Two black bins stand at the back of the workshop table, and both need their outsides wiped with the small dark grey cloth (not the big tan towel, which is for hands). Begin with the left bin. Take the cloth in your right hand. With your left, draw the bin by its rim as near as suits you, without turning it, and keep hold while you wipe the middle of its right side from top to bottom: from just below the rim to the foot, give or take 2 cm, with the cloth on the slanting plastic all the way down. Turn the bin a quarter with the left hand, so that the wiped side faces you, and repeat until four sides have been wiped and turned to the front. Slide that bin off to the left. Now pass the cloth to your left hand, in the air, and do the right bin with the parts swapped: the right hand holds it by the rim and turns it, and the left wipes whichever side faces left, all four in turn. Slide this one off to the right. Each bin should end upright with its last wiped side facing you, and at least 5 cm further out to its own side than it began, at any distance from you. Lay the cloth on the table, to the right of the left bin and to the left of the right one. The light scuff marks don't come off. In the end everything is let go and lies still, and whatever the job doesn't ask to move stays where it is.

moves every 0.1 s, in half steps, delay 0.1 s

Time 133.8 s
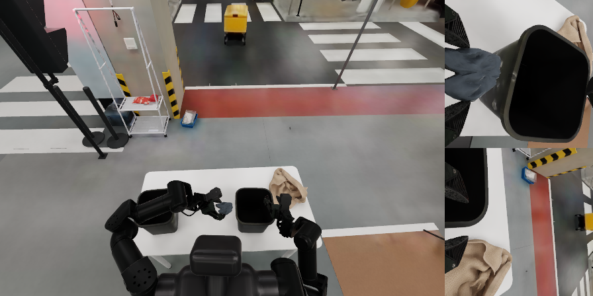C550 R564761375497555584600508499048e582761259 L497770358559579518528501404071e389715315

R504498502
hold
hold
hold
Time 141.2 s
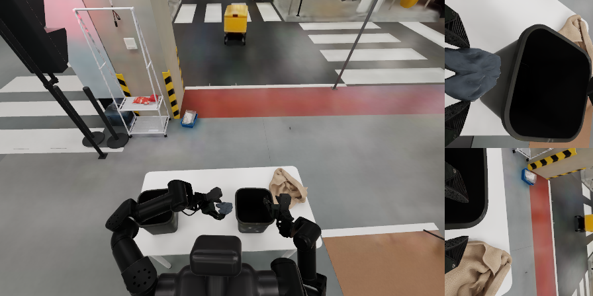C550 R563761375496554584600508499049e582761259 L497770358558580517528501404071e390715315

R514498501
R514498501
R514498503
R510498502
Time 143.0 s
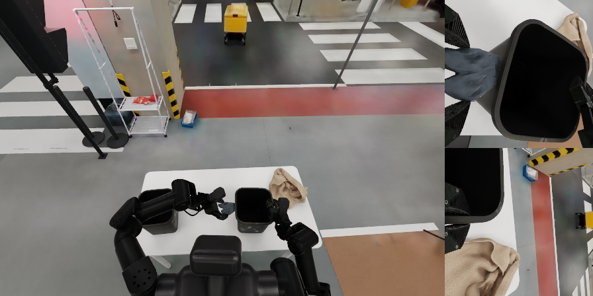C550 R565773376498554584600507498010e585758249 L501771358557580518529501404071e393716318

R498502498500500500491 L514498495
R494502496 L510512496
R494502498 L512526495
R494502498 L514552491
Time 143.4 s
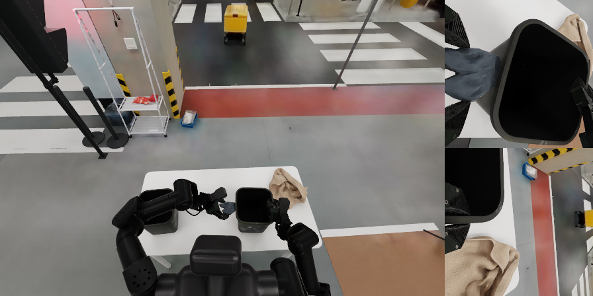C550 R566772376499554584600507497010e585758248 L502773359557580519529502404071e395717318

R494504498 L514566489
R494504498 L515580485
R494502498 L515584485
R494502498 L515588483
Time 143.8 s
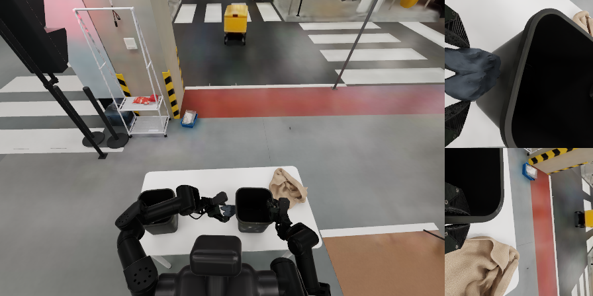C550 R566772376499554584600507497010e585758248 L503788359557580519529502404071e395723316

R494504498 L517588485
R494504498 L517588485
R494502498 L517588485
R494504498 L517582485
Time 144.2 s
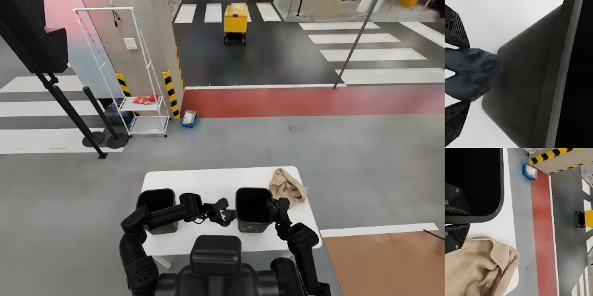C550 R566772376499554584600507497010e585758248 L504806359557580519529502404071e397730313

R494504498 L517574485
R496504498 L515556487e515534485
R496504498 L513544487e511528485
R496504498 L514520489
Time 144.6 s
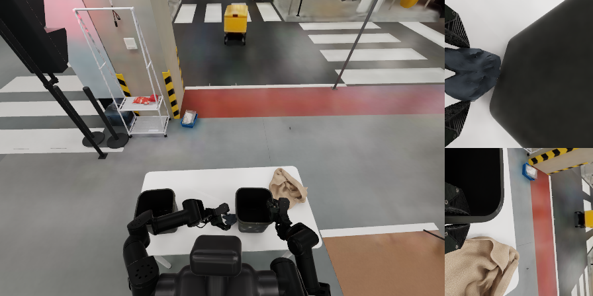C550 R565772376499554584600507497010e585758248 L505819358557580518529501404071e400735311

R496504498 L510504492
R496504498 L510498494
R496504498 L510498494
R496504498 L510498494
R496504498 L510498494
R496504498 L510498494
R496504498 L508498494
R496504498 L508498496
R496504498 L494486490
R496504498 L477474485
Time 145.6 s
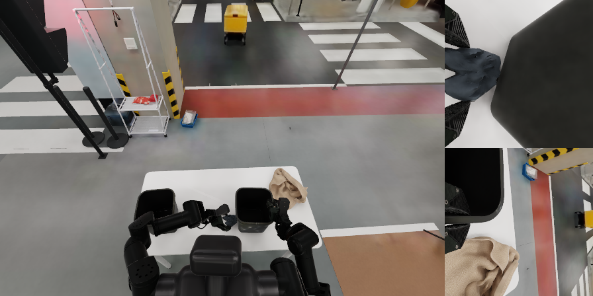C550 R565772376498554584600507497010e585758249 L505819357557580518529501404071e398736309

R496500498 L449458478502494496490
R500496498 L427448475506488494490
R500494508500492500491 L453476472507470488490
R499494516500484500491 L493500474511456481490
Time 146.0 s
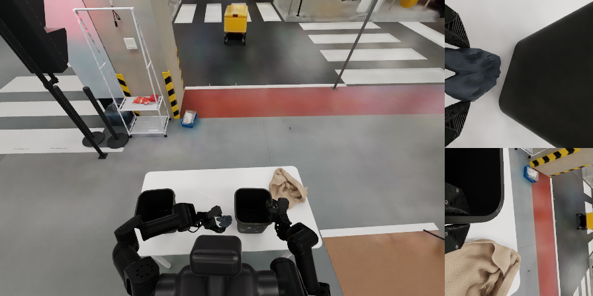C550 R563773375494555583600508501010e587757250 L495811354559575529540503408071e388735301

R495494530502474498491 L510516461509452478490
R490492539502462498491 L508518466509450480490
R486492543502454496491 L507518470505462484490
R484492547502452496491 L507514476503474488490
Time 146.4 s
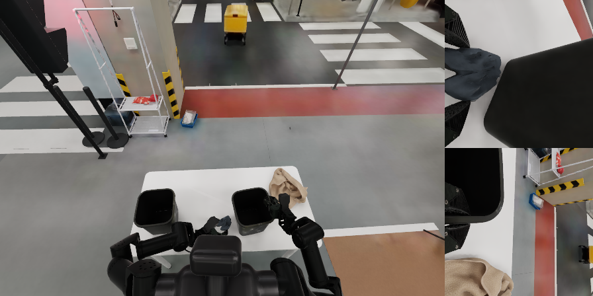C550 R558772381471555578595509529010e598749256 L497813348556564553568501427071e385743287

R476494545502450496491 L502506490504486496490e507522470
R472494541502450496491 L500506492e503512484
R470494535502450496491 L496500502
R468496534504450496491 L496502502
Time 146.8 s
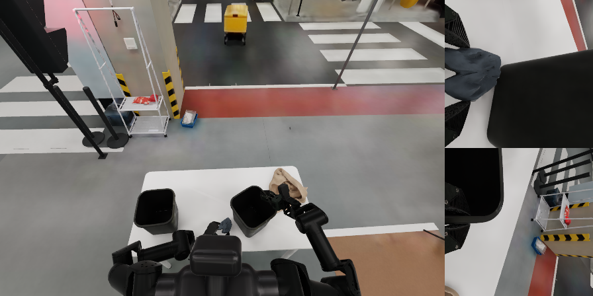C550 R549772388443555561577510563010e608737270 L498814347554561558573500431071e386747283

R463494530504450498491
R459496526502450498491
R457494522502450498491
R453494516502450500491
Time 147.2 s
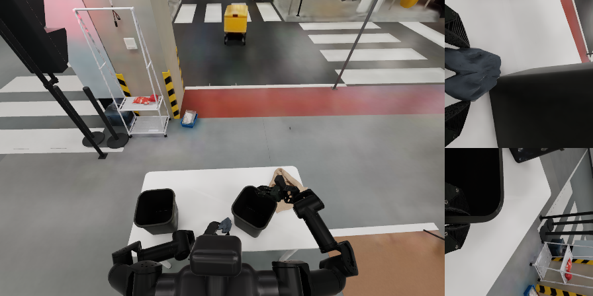C550 R540772391424555535547509588010e607732286 L498814347554561558573501431071e386747282

R450494510504450500491
R450494506504450500491
R481494489502460500491 L500508500
R513494471502470500491 L500516500
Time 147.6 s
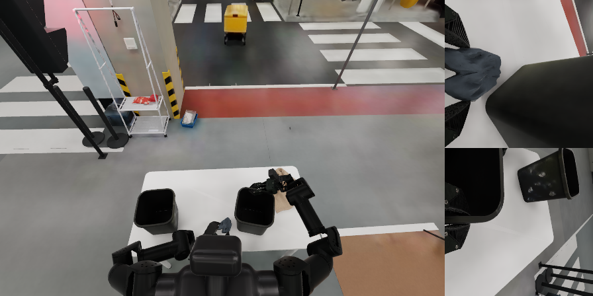C550 R532772389416554506512509599010e601732298 L497814347554562558573501431071e386747282

R548496464502486500491 L502520500
R564496463 L502524498
R557500469 L502524498
R541504480 L502524496
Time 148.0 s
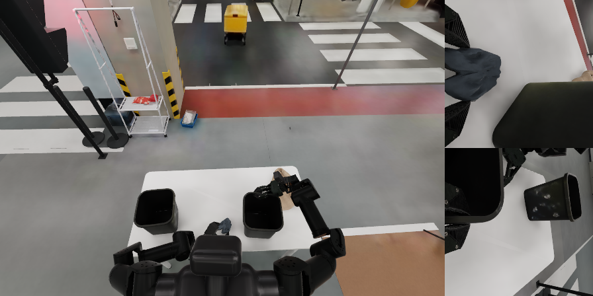C550 R541772381416554500506509599010e604730296 L497819348554562558573501431071e387748282

R520504491502502498540 L502522496
R510504498502502498540 L504522496
R504484502502500500533 L504512498498500498524
R504464506502500500515 L502502498498500498524
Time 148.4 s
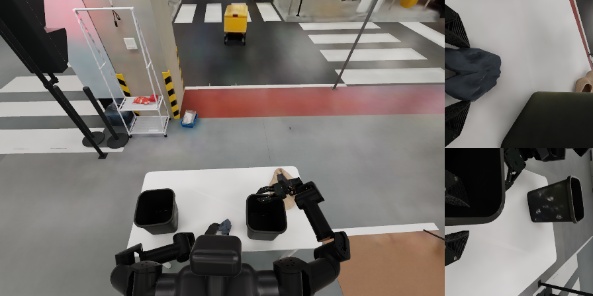C550 R543772379416554500506509599045e606729293 L497823347554562557573501431072e388749281

R504428506 L502494500500500500521
R504400506 L500492500500500500511
R532402495506500498536 L496476496
R557418483506500498536 L490460492
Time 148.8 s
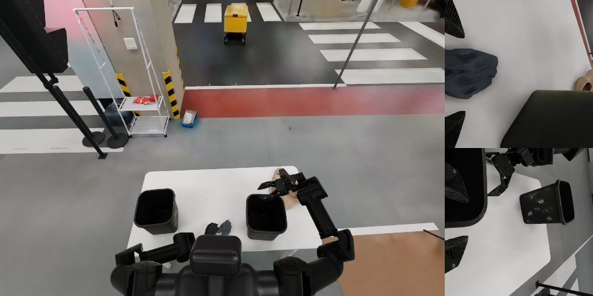C550 R545756378416554500505509599056e609724293 L497821346554562557573500431094e387748281

R559450483502502498528 L487420489
R545470488502502498512 L485392485
R524488495 L492374492
R510494502 L496376494
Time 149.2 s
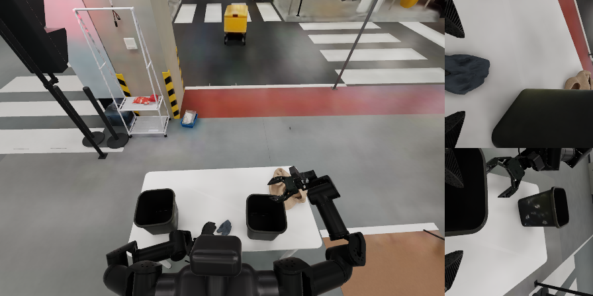C550 R554749375416555500506509599085e613719289 L494803343553563557573500432094e381742282

L498402498e486480505
R502496504 L500432500e492490500
R502496504 L500468498
R502496504 L500488502
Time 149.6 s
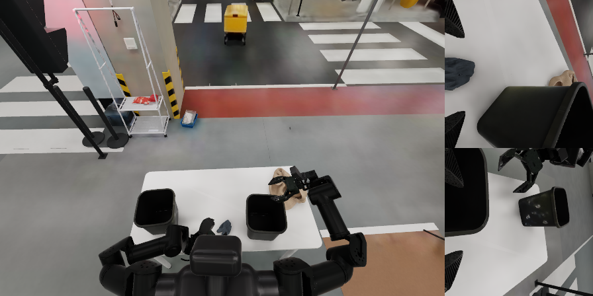C550 R554749374416555500506509599085e613719289 L494788343554562557573500431094e379739283

R502496504
hold
hold
hold
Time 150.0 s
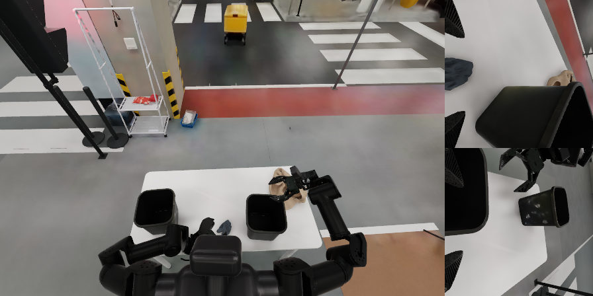C550 R554749375416555501506508599085e613719289 L494788343554562557573500431094e379738283

hold
hold
hold
hold
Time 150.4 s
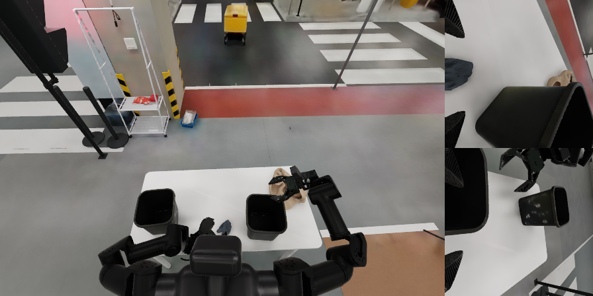C550 R554749375416555501506508599085e613719289 L494788343554562557573501431094e379738283

hold
hold
hold
hold
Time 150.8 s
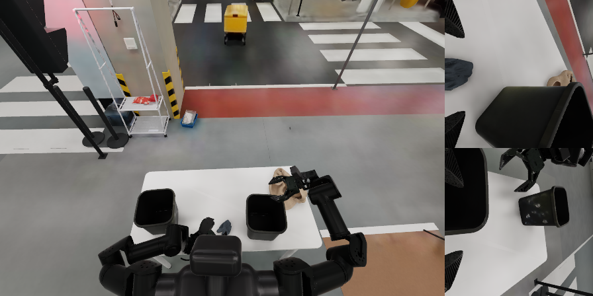C550 R554749375416555501506508600085e613719289 L494788343554562557573501431094e379738283

hold
hold
hold
hold
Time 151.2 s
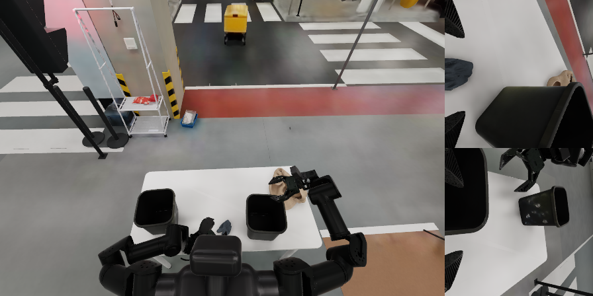C550 R554749375416555501506508599085e613719289 L494788343554562557573501431094e379738283

done
